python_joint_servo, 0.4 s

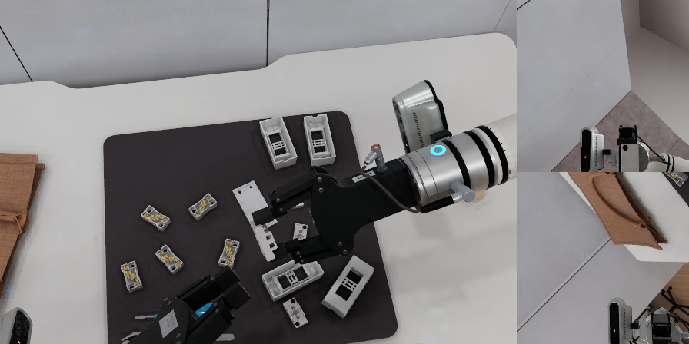R joints 42 83 43 56 -21 76 18, 285 -6 279, -19 96 -18, -64 -26 -73, 36. L joints -20 -89 5 -72 -49 -82 145, 240 43 270, 48 -85 23, -68 -19 71, 32. Camera 92 34 789, 45 -6 -89, -13 -99 0
right.servo_j([0.729, 1.455, 0.756, 0.978, -0.363, 1.323, 0.317])
right.gripper.move(0.036)
left.servo_j([-0.356, -1.559, 0.094, -1.250, -0.857, -1.425, 2.523])
left.gripper.move(0.032)

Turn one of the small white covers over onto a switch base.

right.servo_j([0.707, 1.456, 0.778, 0.961, -0.328, 1.356, 0.320])
right.gripper.move(0.000)
left.servo_j([-0.352, -1.566, 0.093, -1.248, -0.856, -1.427, 2.529])
left.gripper.move(0.033)
